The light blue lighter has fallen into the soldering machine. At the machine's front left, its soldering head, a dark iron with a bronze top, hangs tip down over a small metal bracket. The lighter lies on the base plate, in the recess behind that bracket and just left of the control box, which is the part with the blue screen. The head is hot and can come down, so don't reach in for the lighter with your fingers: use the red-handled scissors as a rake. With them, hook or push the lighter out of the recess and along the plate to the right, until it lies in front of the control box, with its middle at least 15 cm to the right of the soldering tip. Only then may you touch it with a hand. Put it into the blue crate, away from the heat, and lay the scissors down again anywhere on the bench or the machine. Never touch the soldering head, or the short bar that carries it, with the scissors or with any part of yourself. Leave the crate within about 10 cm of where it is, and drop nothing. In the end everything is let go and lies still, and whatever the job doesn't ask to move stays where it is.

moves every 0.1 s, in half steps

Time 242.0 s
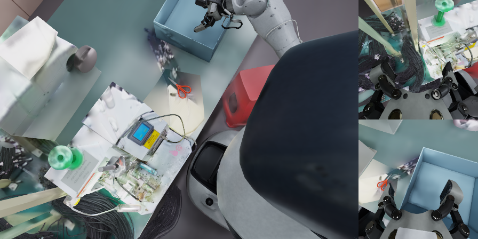C580 R517689391420559510513501599121e614673324 L425652188451557565580500560121e520660135

R500508470496502488495
R500518441495504478495
R495516435496502480500
R498518436495502478494
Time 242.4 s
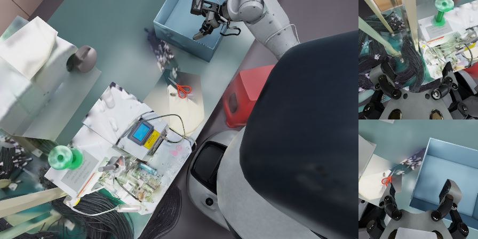C580 R517692382430570510517503598116e615673323 L425652188451557565580500560121e520660135

R499518430494504476494e520486512
R496514437496502480500e525478521
R500518436496500475493
R502520431495504473494
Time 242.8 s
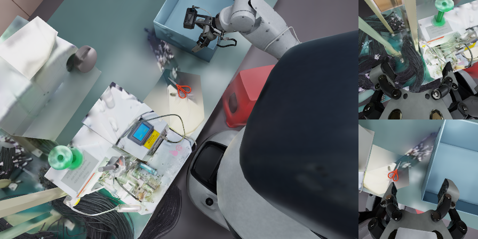C580 R518696369444582509522504597108e617670326 L425652188451557565580500560121e520660135

R496514437496502480500e506474533
R493512436494502480494e506464546
R502516436497502472494
R499514439497500477500
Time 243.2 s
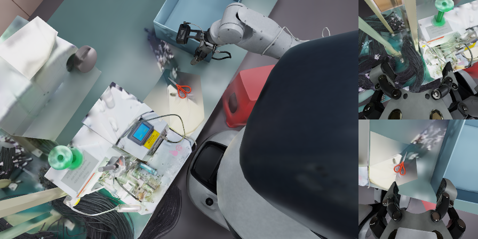C580 R518699356459591507526504596101e616665333 L425652188451557565580500560121e520660135

R495512439496500480494e481464549
R497516434495504478494e478432577
R502514449499502478500
R501514450499502476494
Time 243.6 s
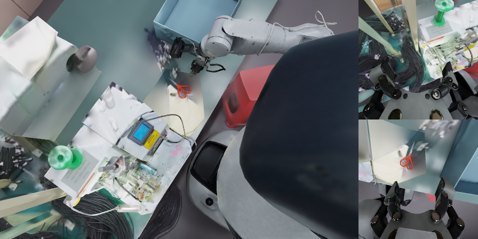C580 R517703342474596504531505595095e610656344 L425652188451557565580500560121e520660135

R497518438494504476495e439432564
R500514457499502480500
R495518464500506479493
R492532450495512478494e423468525
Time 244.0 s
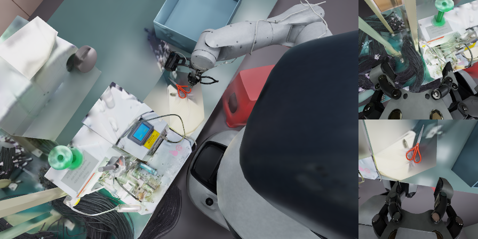C580 R517708331490600500537503593088e598648352 L425652188451557565580500560121e520660135

R490520469498506488500
R484530486500512491500
R482552483497522490500
R481566485495526491500e459516490
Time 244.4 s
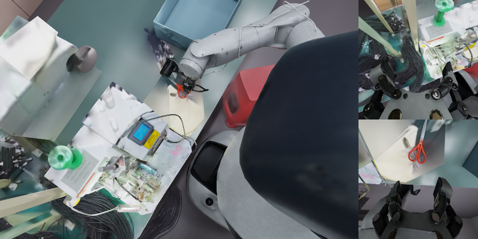C580 R514716327497600499548502588086e589649352 L425652188451557565580500560121e520660135

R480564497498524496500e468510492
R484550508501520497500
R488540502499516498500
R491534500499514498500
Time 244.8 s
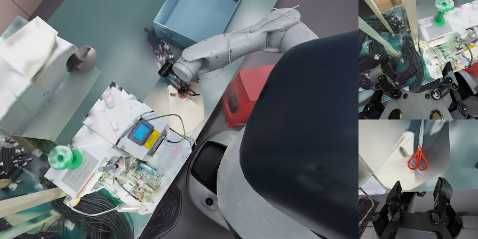C580 R511726328499600499560502580086e585652350 L425652188451557565580500560121e520660135

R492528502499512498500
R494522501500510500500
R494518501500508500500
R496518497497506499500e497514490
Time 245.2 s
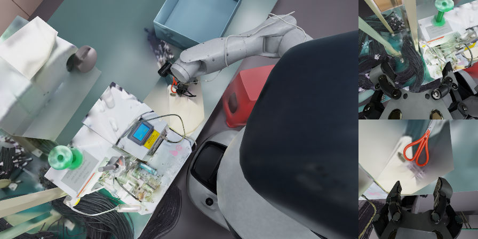C580 R509730328499600499565502576086e584655347 L425652188451557565580500560121e520660135

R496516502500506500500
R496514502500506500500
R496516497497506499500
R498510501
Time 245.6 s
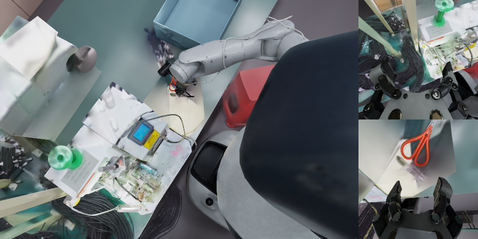C580 R509733329499600499568502574086e584658345 L425652188451557565580500560121e520660135

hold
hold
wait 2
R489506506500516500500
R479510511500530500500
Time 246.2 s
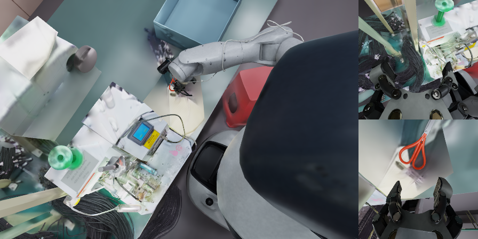C580 R507733331499600501573500569086e584662341 L425652188451557565580500560121e520660135

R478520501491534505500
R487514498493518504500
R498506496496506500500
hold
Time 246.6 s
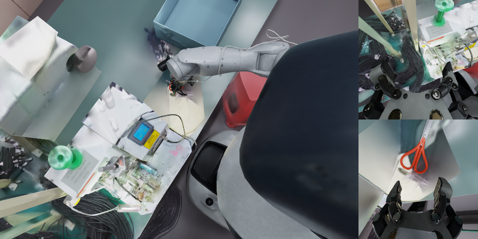C580 R505735331497600498580504560086e583669334 L425652188451557565580500560121e520660135

hold
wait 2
R488494504500494500500
R481492510502488499500
R477492512504488498500
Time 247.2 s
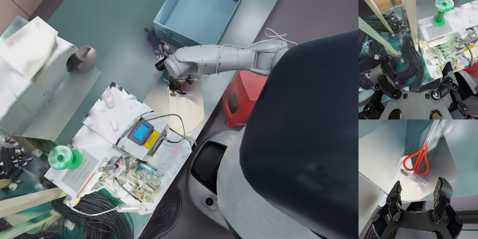C580 R502734333498600498577503564086e581667336 L425652188451557565580500560121e520660135

R482494509502492499500
R486494507502492499500
R488496507502492499500e484480517
R488496507502492499500e483478518
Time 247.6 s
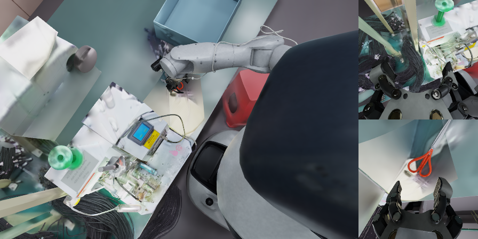C580 R499733333498600498573503568086e577665337 L425652188451557565580500560121e520660135

R490496515504494498500
R492498511
R496498505500456500500
R500500500500416500500e493468529
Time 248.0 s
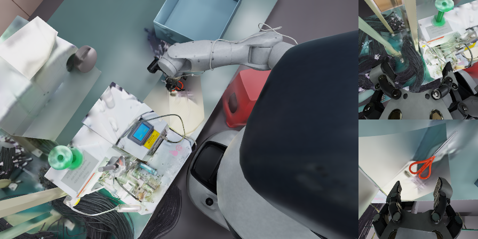C580 R498733334499600497554503584086e575662340 L425652188451557565580500560121e520660135

R502500504503408501500e493460533
R502498512504408500500
R501498506503408501500
R500500504503408501500
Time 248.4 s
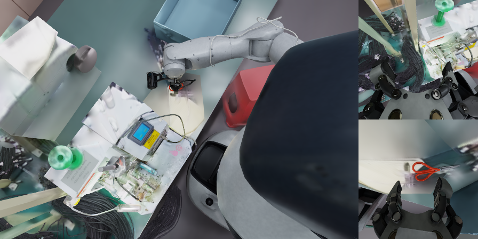C580 R497733334500600498486502599086e574656345 L425652188451557565580500560121e520660135

R503500505502408499500e491466521
R500498504502408499500e489464522
R501498511504408500500
R502500508503408501500
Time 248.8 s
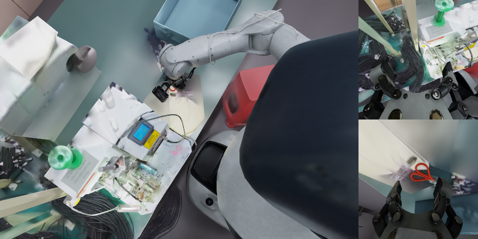C580 R497733334501600499425502566086e572650348 L425652188451557565580500560121e520660135

R502500504502408499500
R502500504503410501500
R502500504501410502500
R505500502502408499500e433358531
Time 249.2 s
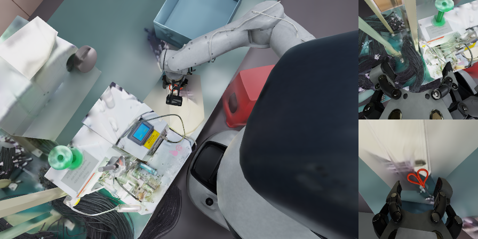C580 R496734332499600498401499511086e569642351 L425652188451557565580500560121e520660135

R509492520505418497500e433368519
R512492523506430494500e449400507
R511494521506460494500e471444502
R504494516506490499500
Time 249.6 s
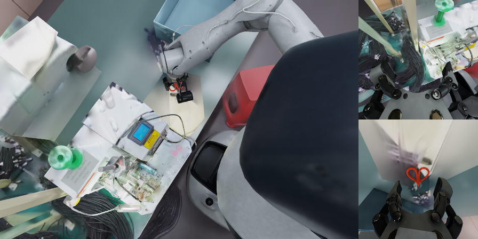C580 R497733334501600501403501475086e560626352 L425652188451557565580500560121e520660135

hold
hold
hold
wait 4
R500518500
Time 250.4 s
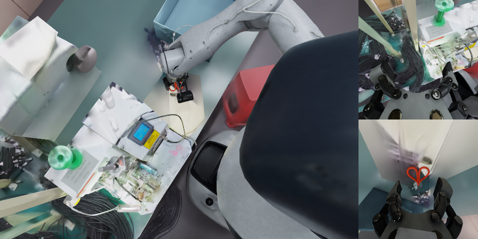C580 R497733334500600501403501474086e560626352 L425652188451557565580500560121e520660135

R500534500
R505538497
R503530496e473492487
R501516497e469478489
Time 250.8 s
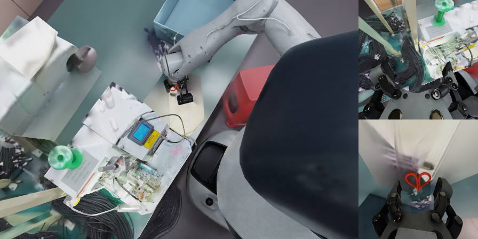C580 R497739334500600500403501475086e558628351 L425652188451557565580500560121e520660135

R500510504
R496512502
R500516500
R501516497e477490487
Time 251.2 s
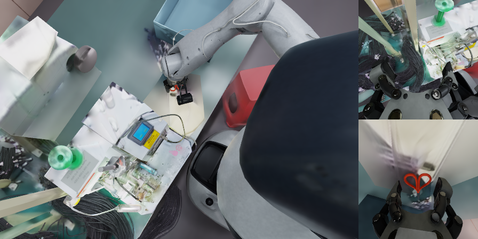C580 R497742334500600501403501475086e555627349 L425652188451557565580500560121e520660135

R502516499e475486486
R499512503
R498508501
R501504497
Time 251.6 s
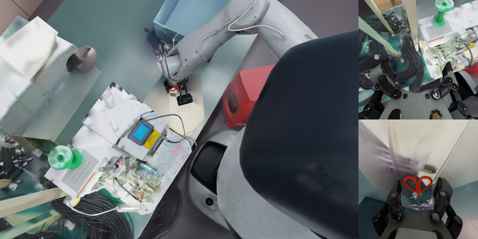C580 R497744334500600501403501474086e552625348 L425652188451557565580500560121e520660135

hold
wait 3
R501498497497500499495
R501496497499500498495
R500496500500500500495
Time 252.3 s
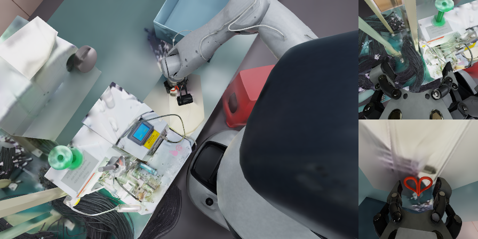C580 R497743334501600501403501474082e552625348 L425652188451557565580500560121e520660135

R498496501500500500495e494490497
R499498503500500500495e494490497
R497498504500500500495
R496498502501500502495
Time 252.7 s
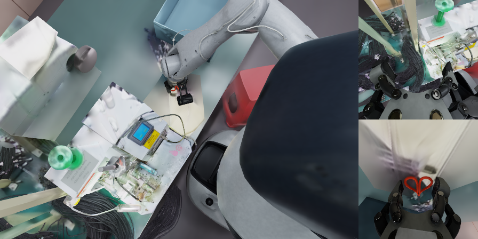C580 R497743334501600500403501475076e551624347 L425652188451557565580500560121e520660135

R498498501501500502495
R500498500500500500495
R498498501500500500495
R497500499500500500495
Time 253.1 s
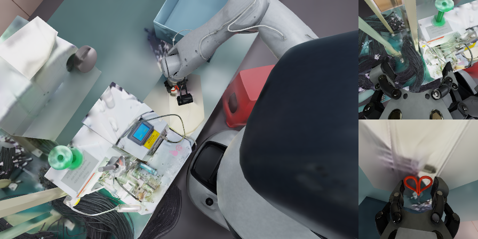C580 R497743334501600501403501474070e551624347 L425652188451557565580500560121e520660135

R500500500500500500495
R500500500500500500495
R500500500500500500495
R502500499500500500495
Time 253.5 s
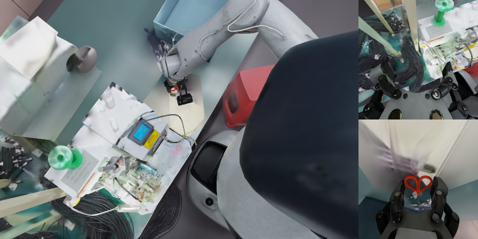C580 R497743334501600501403501474068e552623348 L425652188451557565580500560121e520660135

R520482503500488500495
R537464505500478500506
R552462509500476500500
R563468507500474500500
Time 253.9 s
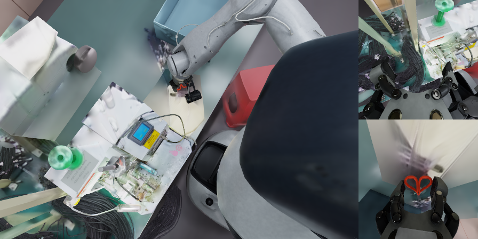C580 R505737334501600501409501460068e556617351 L425652188451557565580500560121e520660135

R543482504500484500500e515460510
R545490499500486500500e512466505
R558490494502476499500
R559494491501480497500
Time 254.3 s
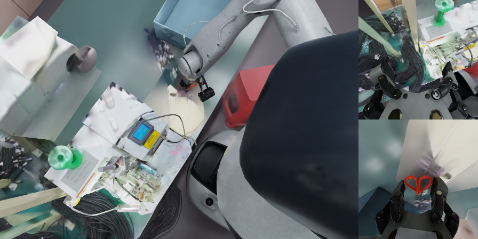C580 R516736334501600501415501447068e560611354 L425652188451557565580500560121e520660135

R556496486500480500500
R560500482501474502500
R560502482499478498500
R559502478499478498500
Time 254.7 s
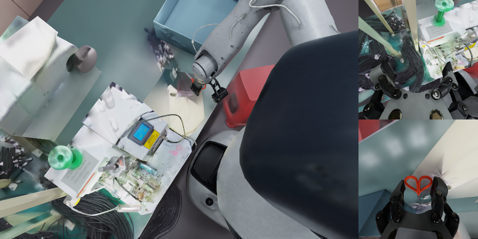C580 R527736330500600501425501434068e564608355 L425652188451557565580500560121e520660135

R561502474500472500500
R561504474500476500500
R559504475500476500500
R560504473500474500500
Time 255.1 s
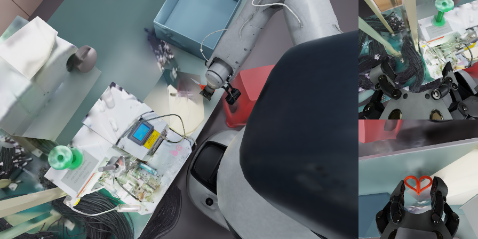C580 R539737325500600502439501421068e567607356 L425652188451557565580500560121e520660135

R557504474499476498500
R533502485499486498500
R526500489502490499500e509504504
R526500489501488502500e509504504
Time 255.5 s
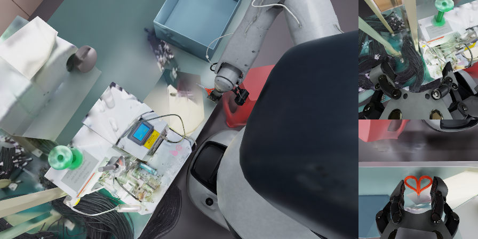C580 R546737322500600502448502415068e567607356 L425652188451557565580500560121e520660135

R530502484498488501500
R524502490500490500500
R517500493500492500500
R515500494500494500500
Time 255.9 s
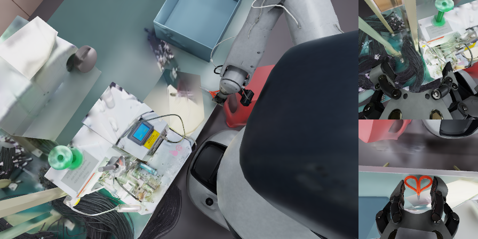C580 R552738319500600501454501411068e568607356 L425652188451557565580500560121e520660135

R512502493500494500500
R512502493500494500500
R514502493502492499500
R511500494
